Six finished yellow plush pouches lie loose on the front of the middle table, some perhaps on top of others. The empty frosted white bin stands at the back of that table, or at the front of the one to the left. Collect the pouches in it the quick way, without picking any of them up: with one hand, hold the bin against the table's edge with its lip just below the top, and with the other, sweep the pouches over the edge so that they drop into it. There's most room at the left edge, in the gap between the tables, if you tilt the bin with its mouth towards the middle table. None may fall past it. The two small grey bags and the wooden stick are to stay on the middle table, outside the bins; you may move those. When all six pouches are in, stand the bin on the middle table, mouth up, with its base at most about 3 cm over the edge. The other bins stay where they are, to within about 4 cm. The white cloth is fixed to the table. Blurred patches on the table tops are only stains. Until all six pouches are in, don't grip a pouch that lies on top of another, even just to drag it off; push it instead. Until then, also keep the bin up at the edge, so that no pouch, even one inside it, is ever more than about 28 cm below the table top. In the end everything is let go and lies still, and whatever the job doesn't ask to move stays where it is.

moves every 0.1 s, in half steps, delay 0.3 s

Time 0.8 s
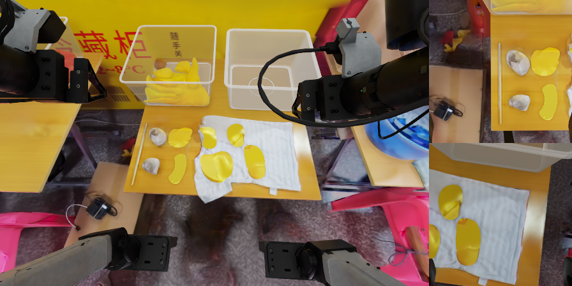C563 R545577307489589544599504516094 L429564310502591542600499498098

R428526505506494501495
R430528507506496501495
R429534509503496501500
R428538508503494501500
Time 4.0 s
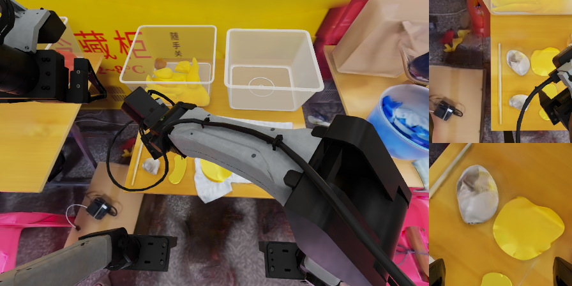C563 R460621314469587538579502561079 L429564310502591542600499498098

R468484507506494506500
R470482506506494506500
R473480506506496506500
R473480506507496507500
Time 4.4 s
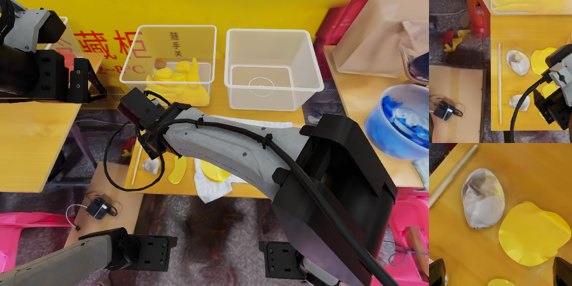C563 R458622314469587537579502562079 L429564310502591542600499498098

R473480506506496506500
R476482507506496506500
R482486505505496504500
R491492504
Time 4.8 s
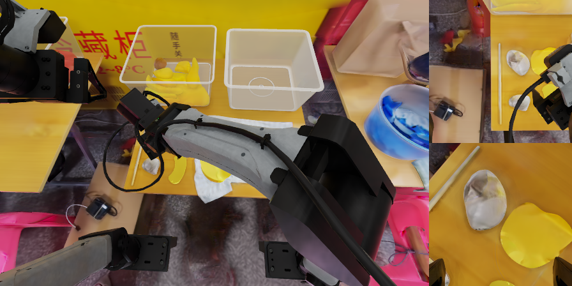C563 R457621314468587538578502562079 L429564310502591542600499498098

R494496502
R496496501
hold
hold
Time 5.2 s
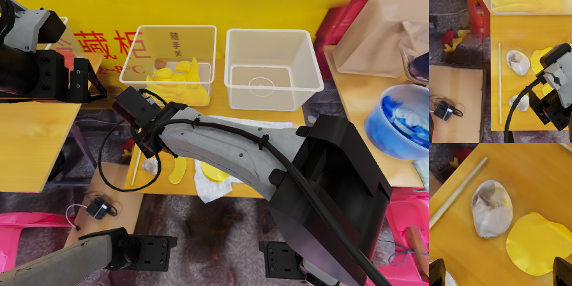C563 R454620315466585539577502563079 L429564310502591542600499498098

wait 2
R491518511
R480534521
R474558530
R474570532
